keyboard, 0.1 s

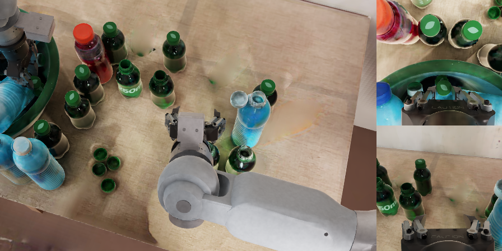R 18 869 406, 7 65 75, 100 0 -10, 74. L -342 882 482, -6 100 1, -13 0 -99, 31. Camera 977, 0 92 39, 100 0 0

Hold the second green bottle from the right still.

L> f1 x31
